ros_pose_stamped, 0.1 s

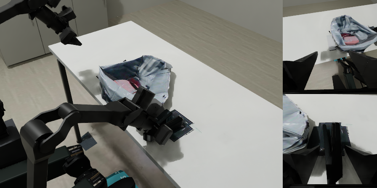R 501 -192 36, 71 2 -70, 3 -100 1, 68. L 420 282 221, 62 -14 -77, -20 -98 1, 86. Camera 58 -688 742, 45 62 -64, 81 -59 0
right_pose: {position: {x: 0.5008, y: -0.1920, z: 0.0358}, orientation: {x: -0.923, y: -0.018, z: -0.385, w: 0.002}}
right_gripper: {position: 0.0683}
left_pose: {position: {x: 0.4204, y: 0.2818, z: 0.2208}, orientation: {x: 0.936, y: -0.093, z: 0.337, w: 0.040}}
left_gripper: {position: 0.0860}

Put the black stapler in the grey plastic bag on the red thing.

right_pose: {position: {x: 0.5030, y: -0.1926, z: 0.0329}, orientation: {x: -0.923, y: -0.021, z: -0.385, w: 0.003}}
right_gripper: {position: 0.0687}
left_pose: {position: {x: 0.4204, y: 0.2820, z: 0.2208}, orientation: {x: 0.936, y: -0.093, z: 0.337, w: 0.039}}
